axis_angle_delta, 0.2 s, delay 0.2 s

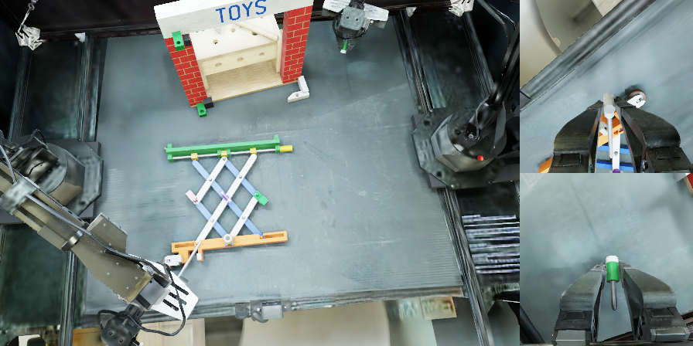R 294 -244 42, -32 10 -94, 38 92 -3, 12. L -256 193 68, -1 3 -100, 57 82 2, 10. Camera -290 14 818, 32 -2 -95, -8 -100 -1

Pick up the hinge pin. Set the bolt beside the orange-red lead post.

right position: -1.3 0.2 -0.1; rotation: 0.44 0.90 -0.03 10.0; gripper: 0.5
left position: -0.1 -6.2 1.0; rotation: -0.11 0.24 -0.97 4.0; gripper: 0.0
